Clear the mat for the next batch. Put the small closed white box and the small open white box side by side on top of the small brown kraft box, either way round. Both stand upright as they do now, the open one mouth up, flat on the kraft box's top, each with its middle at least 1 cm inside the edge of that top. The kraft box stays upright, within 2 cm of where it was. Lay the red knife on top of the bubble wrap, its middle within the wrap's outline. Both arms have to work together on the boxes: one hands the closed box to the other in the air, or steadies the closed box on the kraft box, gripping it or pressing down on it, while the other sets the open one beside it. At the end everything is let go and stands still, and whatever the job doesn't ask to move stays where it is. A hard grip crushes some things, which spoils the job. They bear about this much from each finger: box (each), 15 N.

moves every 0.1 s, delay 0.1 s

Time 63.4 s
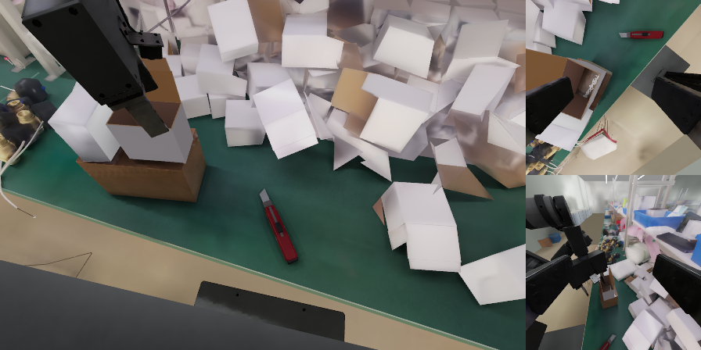C557 R502496329410527535536500593086e615492253 L463566320514599504529500404086e391515311 E512558

L513512492498515499500e506500501
L510509494499510500500e505499501
L506505497499505500500e503499500
L502502499e501500500
hold
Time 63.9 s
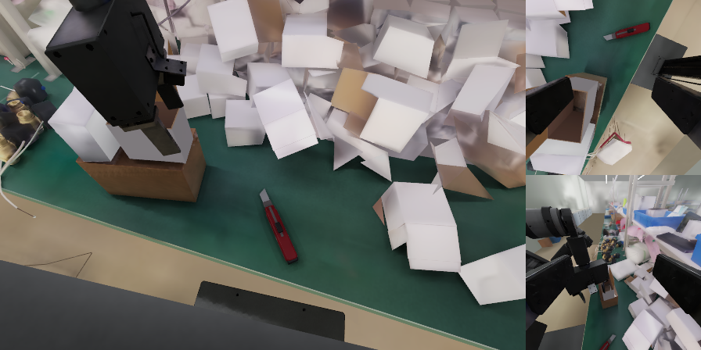C557 R502496329410527535536500593086e615492253 L468570317515599500513498401086e393515312 E512558

hold
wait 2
L501501500500501500500e501500500
L505504499500504500500e504500501
L509508499499507500500e509501502
L514513498498511501500e513502504
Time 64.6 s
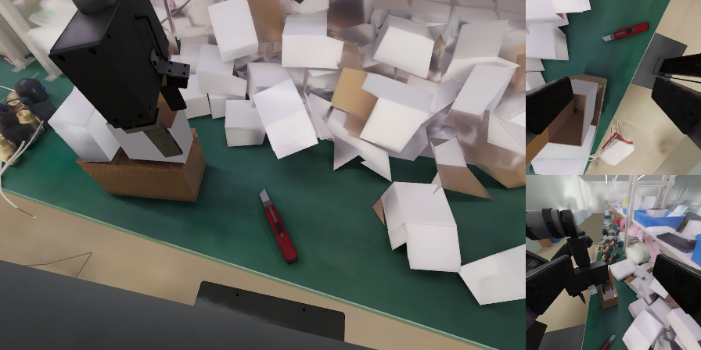C557 R502496329410527535536500593086e615492253 L469572317515599499507498400086e395515312 E512558

L518517497498514501500e518503505
L521521497498516500500e521505505
L524524496498518500500e523506505
L526527495498519500500e527507505
L527530494498521500500e528508504
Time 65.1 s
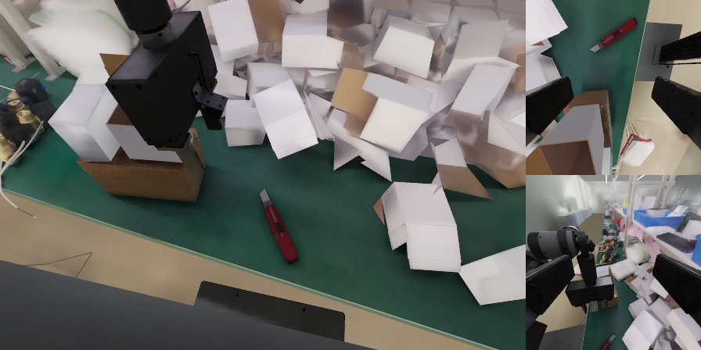C557 R502496329410527535536500593086e615492253 L481583315513599491475495403086e406518314 E512558

L527533494498522499500e530509503
L527535493498523499500e530511503
L527535492499523499500e531512502
L526535491499522498500e530513500
L524535492499522498500e528513499
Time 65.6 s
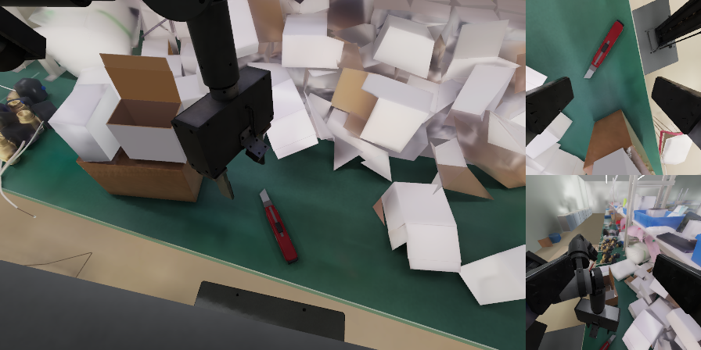C557 R502496329410527535536500593086e615492253 L495600312510598484437494423086e421523316 E512558

L522535492500522498500e527513498
L521533491500521497500e525513497
L519530491500519497500e522512496
L516526491501516498500e520511496
L514523492501514498500e517509496
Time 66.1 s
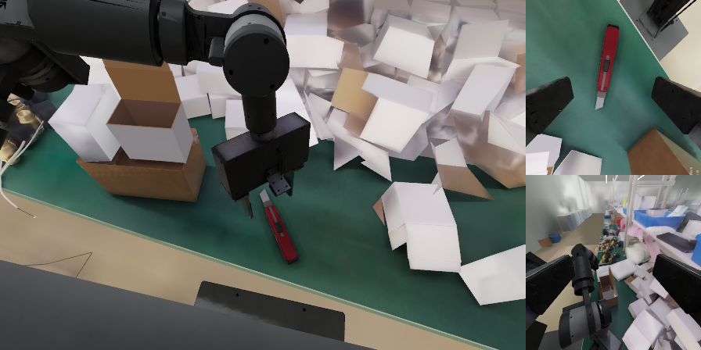C557 R502496329410527535536500593086e615492253 L506617307508598481413498451086e433529314 E512558

L511519494501512498500e514508496
L508513496501509498500e509506497
L504508497500505499500e505503498
L501503499e503501499
hold
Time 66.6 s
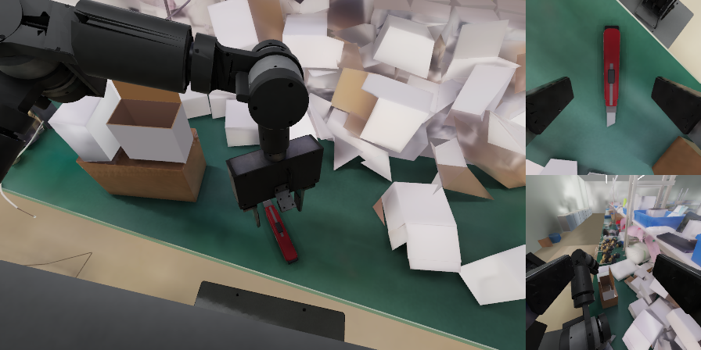C557 R502496329410527535536500593086e615492253 L509623306508598481407500463086e438532313 E512558

hold
hold
hold
L501506499500500500470
L502512498500500500470
L502514497500500500489
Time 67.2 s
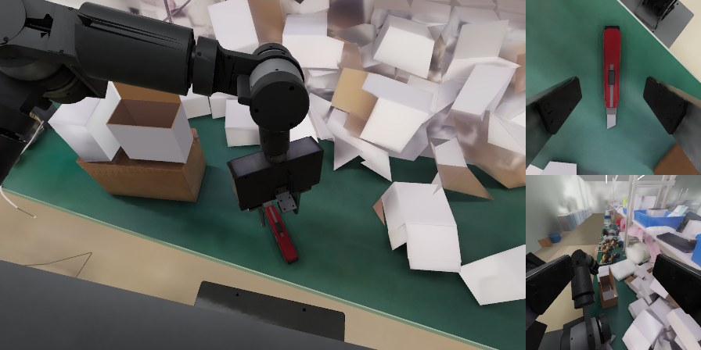C557 R502496329410527535536500593086e615492253 L510625305508598481407501463059e439533313 E512558

L501513497
L501511498
L501510498
L501509498
L501508499
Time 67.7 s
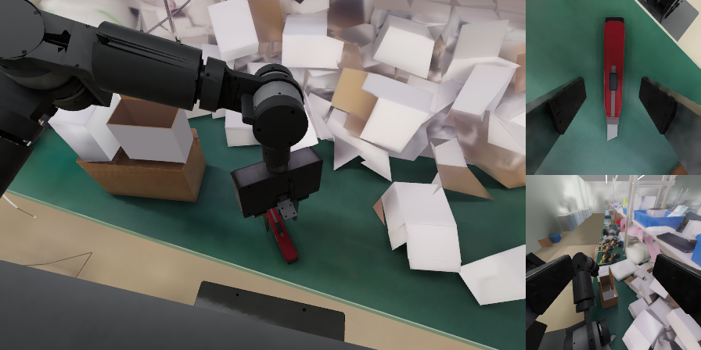C557 R502496329410527535536500593086e615492253 L511630304508598481407501462057e440536313 E512558

L501508499e500510503
L501507498e500510503
L500506498
L500506499
L501505499
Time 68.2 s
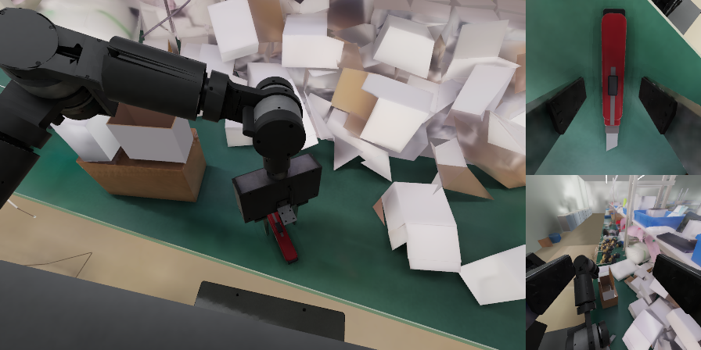C557 R502496329410527535536500593086e615492253 L511634304508598481407501462057e441539314 E512558

L501505499
L500504499
L500504499
L501504499
L501503500e499508502
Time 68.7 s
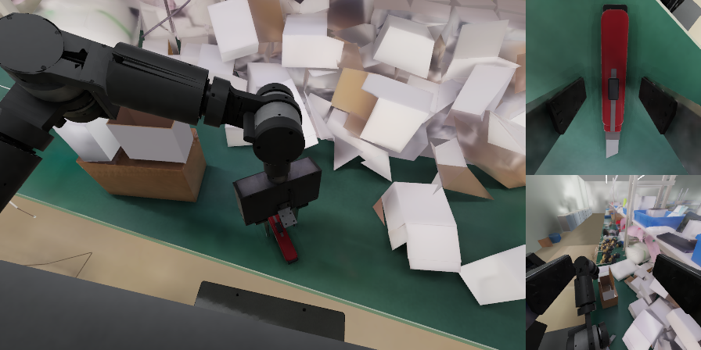C557 R502496329410527535536500593086e615492253 L511636303508598481407501462057e441541314 E512558

L500503500e499508502
L500503499
L500503499
L501503499
L501503499
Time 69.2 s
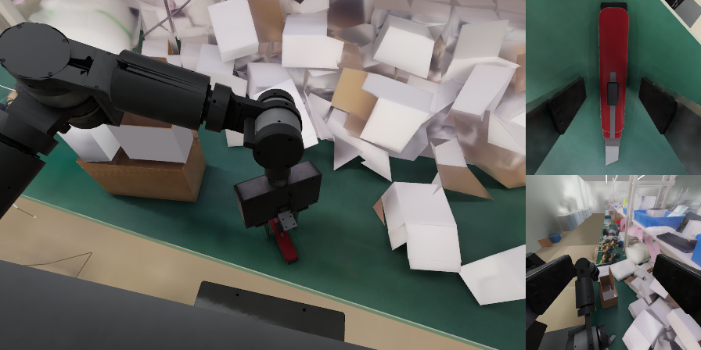C557 R502496329410527535536500593086e615492253 L511638303508598481407500463057e441543314 E512558

L500503499
L500504500
L501504500e499508501
L500502499e499508502
hold
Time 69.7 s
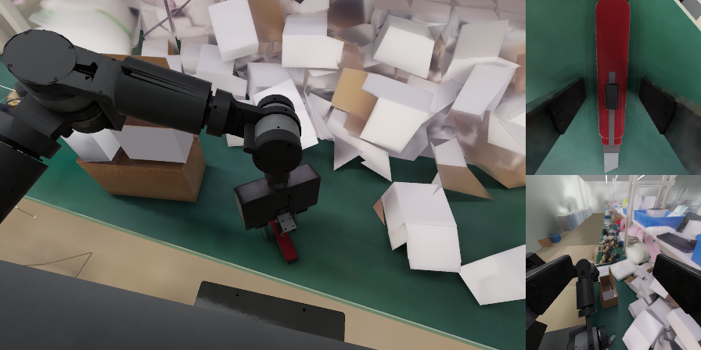C557 R502496329410527535536500593086e615492253 L511640302508598481407500463057e441545315 E512558

hold
hold
hold
L500500500500500500461
L500500500500500500461
L500500500500500500482
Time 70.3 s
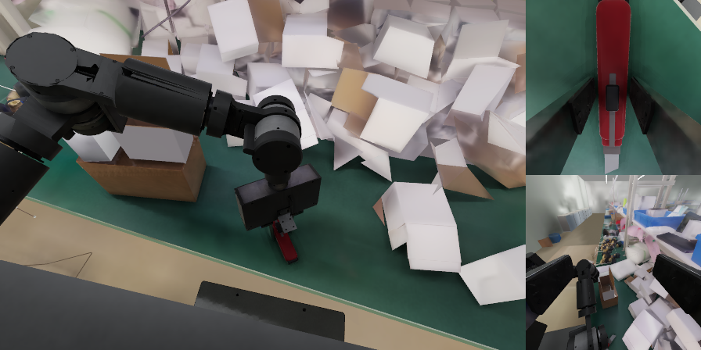C557 R502496329410527535536500593086e615492253 L511640302508598481407500463028e441545315 E512558

L500500500500500500490
L500500500500500500491
L500500500500500500491
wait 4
L500494500
L500488500
L501486501
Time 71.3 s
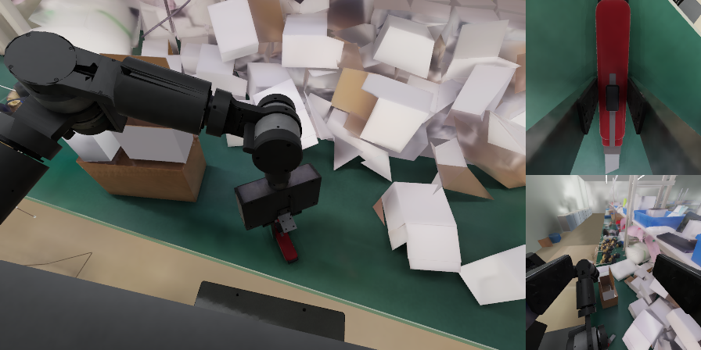C557 R502496329410527535536500593086e615492253 L511637302508598481407500463028e441544315 E512558

L500486501
L500486500
L500485500
L500485500
L500489500
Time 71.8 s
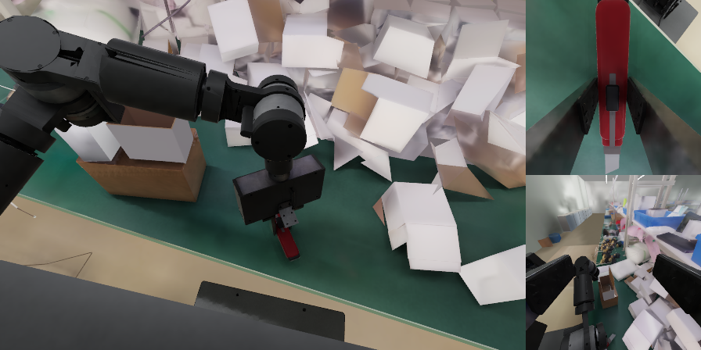C557 R502496329410527535536500593086e615492253 L511630302507598481407500463028e440541315 E512558

L500495500
hold
hold
hold
L500495500500501499490e497499501
L499480501499502496490e486494505
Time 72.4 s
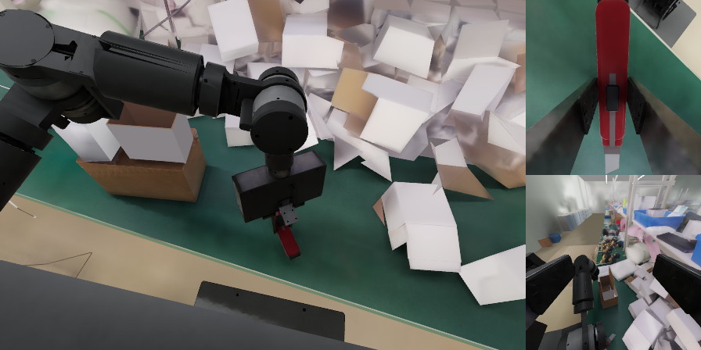C557 R502496329410527535536500593086e615492253 L511628302508598481407501463028e437538315 E512558

L498460502500503491490e472489510
L495442504501504487490e458484512
L491428506503505483490e448482511
L486419507507506480490e441482508
L480415508511506479490e438484504
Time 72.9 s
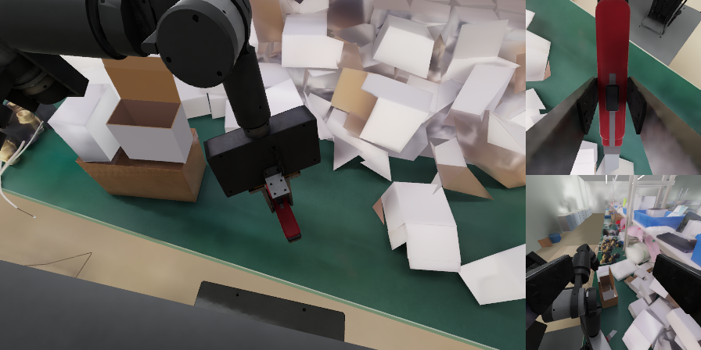C557 R502496329410527535536500593086e615492253 L508596304532593483408526472028e418532319 E512558

L474417507514505479490e439487499
L471425504515504481490e444491495
L472437503515503484490e453494493
L477454502513502488490e464497493
L486473501508501492490e478499495
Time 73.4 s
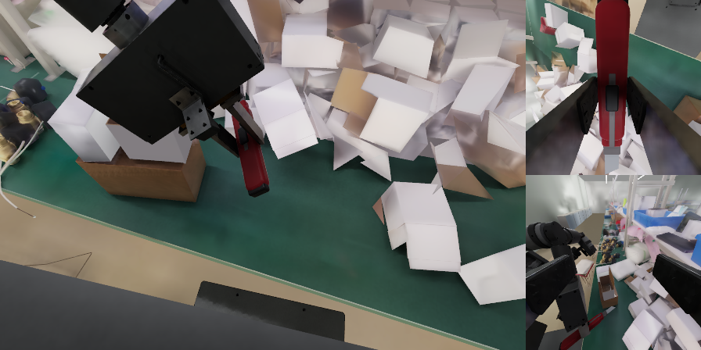C557 R502496329410527535536500593086e615492253 L494560305559581502420559490028e393527318 E512558

L494490500503500497490e491500498
L499498500
hold
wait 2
L499496508498497498490e497504501
L495486530494487495490e491512502
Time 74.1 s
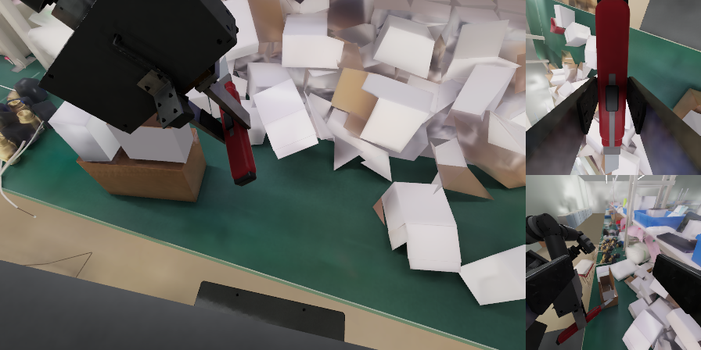C557 R502496329410527535536500593086e615492253 L492557306561579504422561490028e386529317 E512558

L485476558488475490490e485522503
L469473584482464487490e477532503
L447481603475454486490e473538500
L422498609470449485490e470542496
L400519604466446486490e468543491
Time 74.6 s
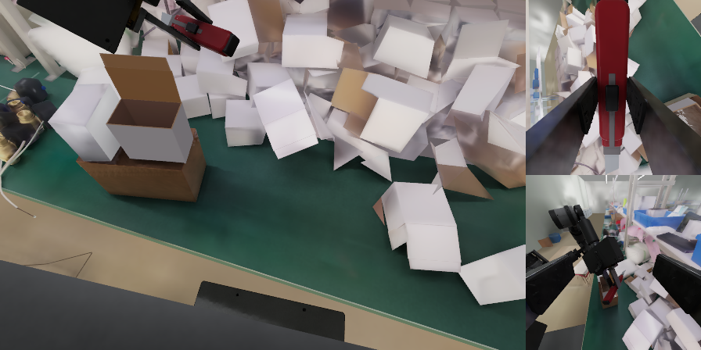C557 R502496329410527535536500593086e615492253 L470547351568569524469557424028e376543316 E512558

L387539587464447488490e469540487
L386552564466451490490e472535485
L396555540470458492490e476529484
L418547520476468494490e482521486
L451530508485481497490e490512492
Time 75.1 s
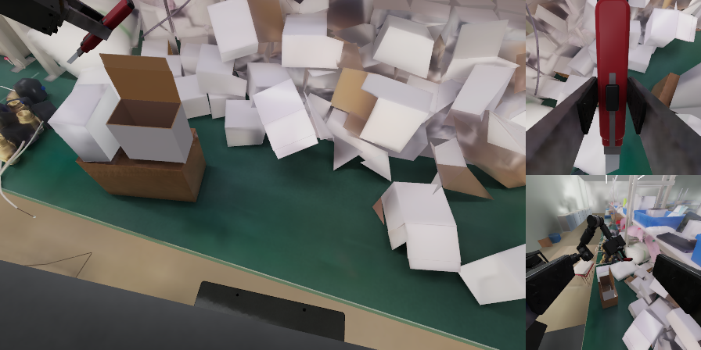C557 R502496329410527535536500593086e615492253 L419569381556575535546508412028e364559311 E512558

L481512502495493499490e496504497
L497502500
hold
hold
hold
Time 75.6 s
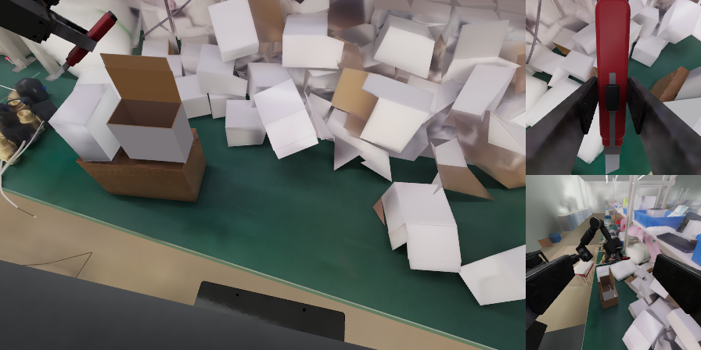C557 R502496329410527535536500593086e615492253 L411574382553577535556499417028e362562309 E512558

L499503503499498500490e501500501
L495513510496492501490e504503502
L488526518492483502490e506507503
L483538524489476502490e509510504
L478546527489472503490e510514505
L473552527489469504490e512516504
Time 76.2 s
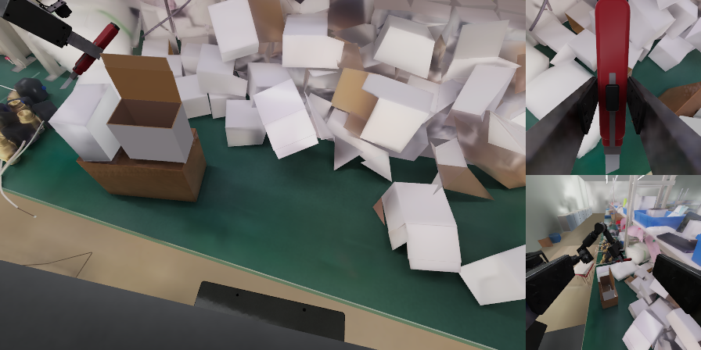C557 R502496329410527535536500593086e615492253 L404588392538584539581490442028e365566310 E512558

L469554525490467505490e513517504
L468553521492467506490e513518503
L469550517495469507490e512518502
L471544513497473507490e511517501
L475535508498479506490e510514501
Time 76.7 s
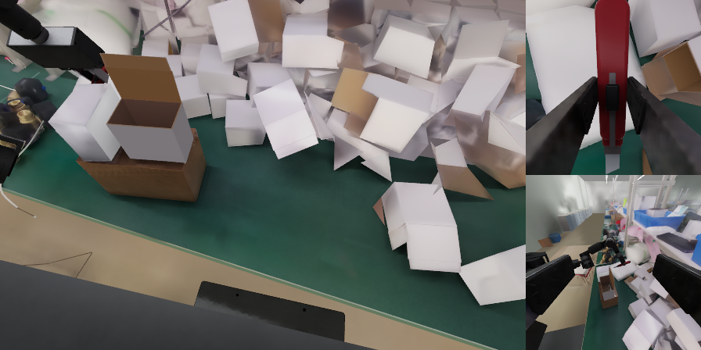C557 R502496329410527535536500593086e615492253 L387615402505591541600495498028e371574312 E512558

L482525505499484505490e508511500
L490515503500491503490e504507500
L496506501500497501490e501503499
hold
hold
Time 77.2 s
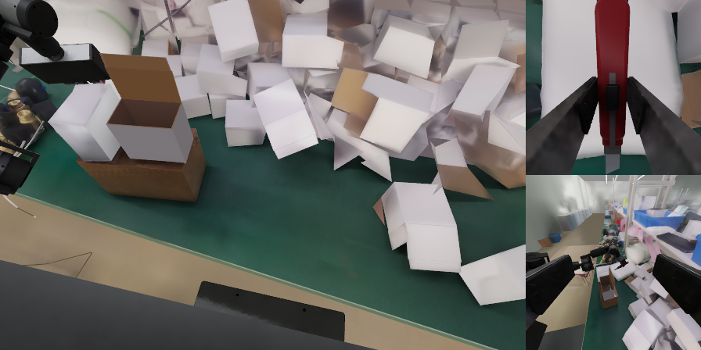C557 R502496329410527535536500593086e615492253 L382622404495592540599500514028e373578312 E512558

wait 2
L501503499
L502506498
L502506497
L502505497
L502505498
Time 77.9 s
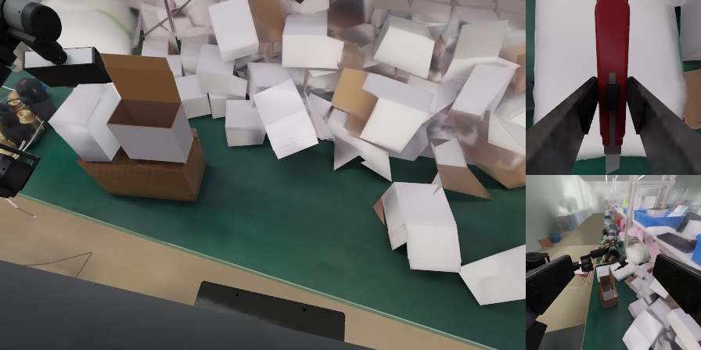C557 R502496329410527535536500593086e615492253 L383624403495592539599500514028e373579311 E512558

L502505498
L501505498
L501504498
L501503498
L501503499
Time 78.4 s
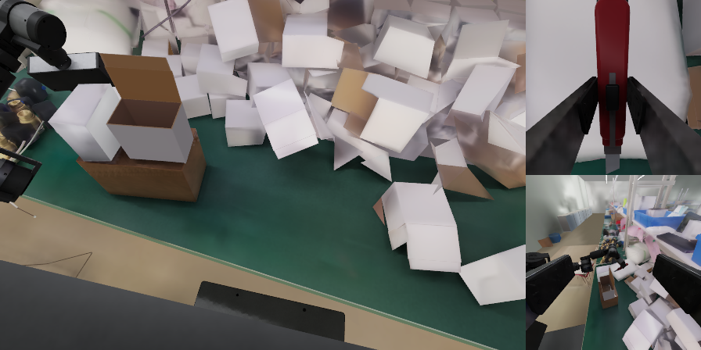C557 R502496329410527535536500593086e615492253 L384627402495592539599500514028e373581310 E512558

L501503499
L501503499
L501503499
L501503499
L501503499
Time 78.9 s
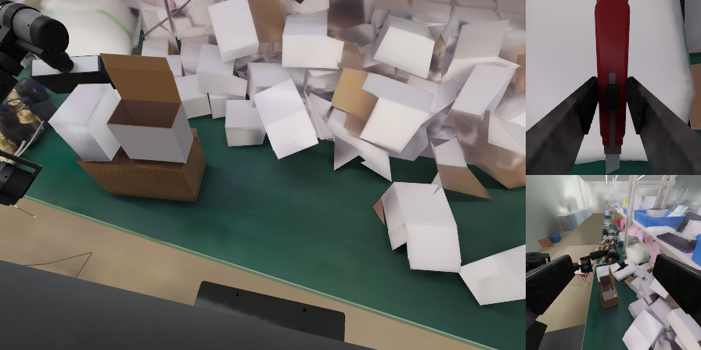C557 R502496329410527535536500593086e615492253 L384628401495592539599500514028e373582310 E512558

L501503499
L501503498
L501502499
L500503499
L500502499
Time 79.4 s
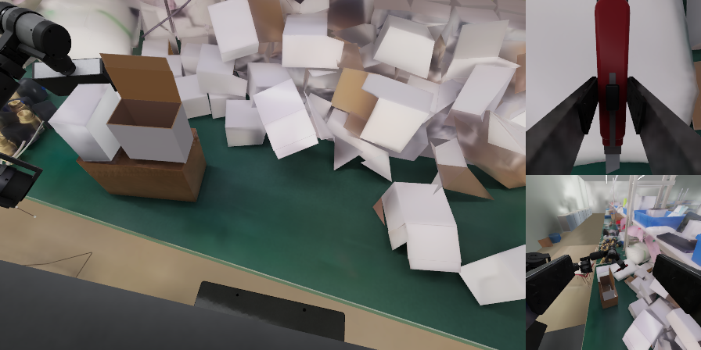C557 R502496329410527535536500593086e615492253 L385630401495592539599500514028e372583309 E512558

hold
hold
hold
hold
L500500500500500500523
L500500500500500500523
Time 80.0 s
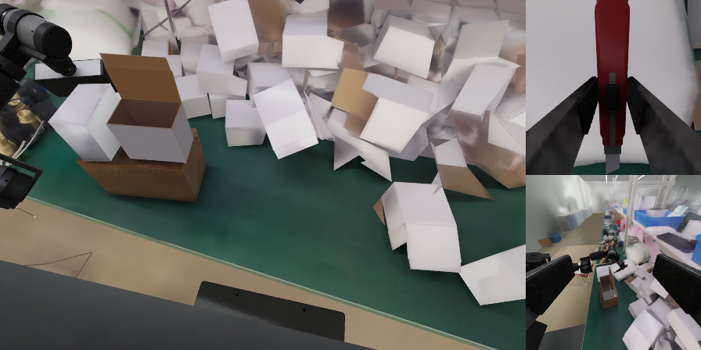C557 R502496329410527535536500593086e615492253 L385630401495592539599500514040e372583309 E512558

L500500500500500500510
hold
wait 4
L500494499
L500488498
L500486498
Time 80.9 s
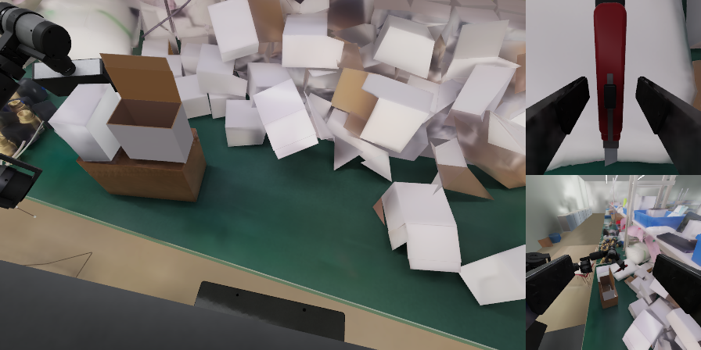C557 R502496329410527535536500593086e615492253 L385628400494592540599500514050e372583309 E512558

L500486498
L501486498
L501485498
L500485498
L500486498
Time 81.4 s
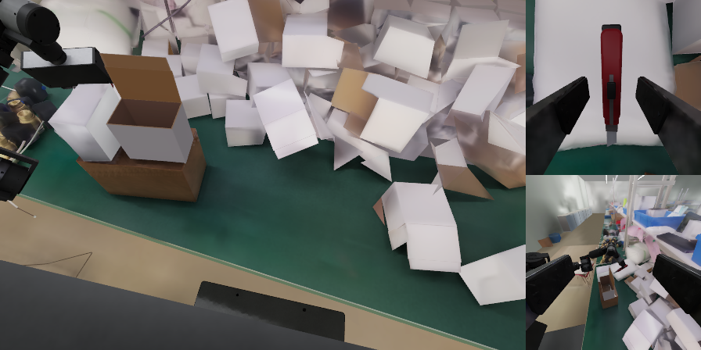C557 R502496329410527535536500593086e615492253 L385620399494592540599500514050e372580310 E512558

L500491498
L501497499
hold
hold
hold
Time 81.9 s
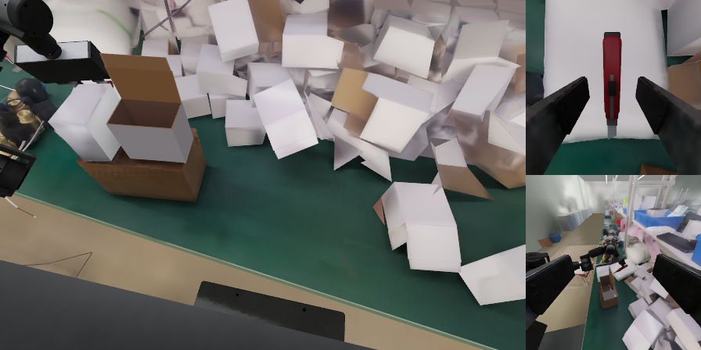C557 R502496329410527535536500593086e615492253 L385618399494592540599500514050e372579311 E512558

hold
hold
hold
hold
hold
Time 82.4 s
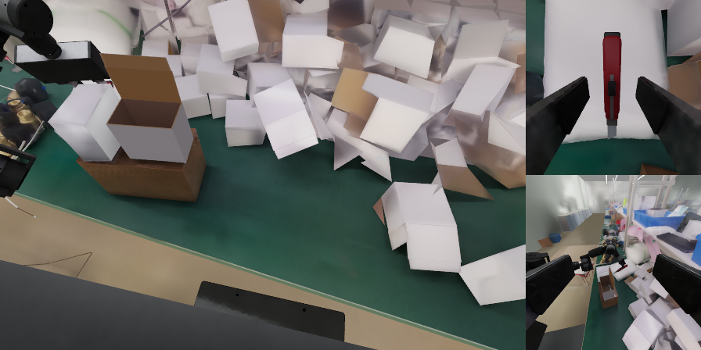C557 R502496329410527535536500593086e615492253 L385618399494592540599500514050e372579311 E512558

hold
hold
hold
hold
hold
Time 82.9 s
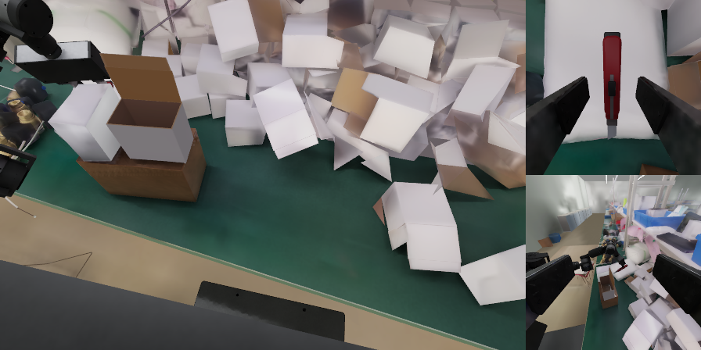C557 R502496329410527535536500593086e615492253 L385618399494592540599500514050e372579311 E512558

done
